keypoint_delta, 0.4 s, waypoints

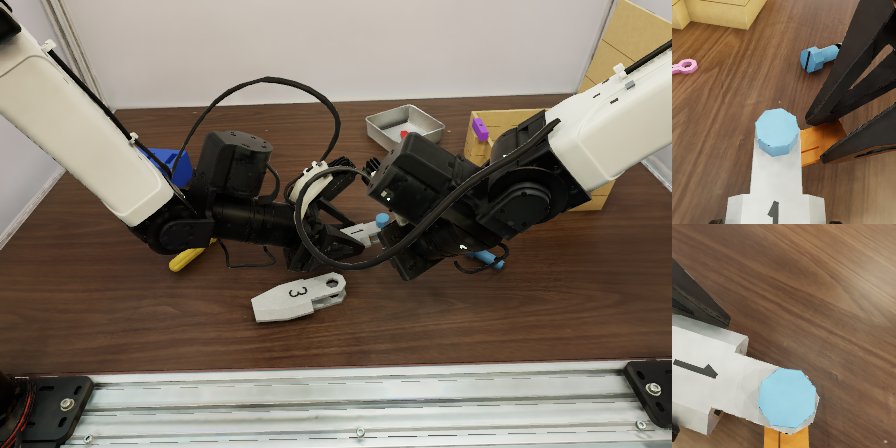R 73 400 410, -27 75 61, 83 -14 54, 19. L 5 399 427, 87 44 22, 25 0 -97, 43. Camera 454, -2 66 75, 100 3 0

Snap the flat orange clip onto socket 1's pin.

R501501499515496512484502491 L504498495492499536514499453
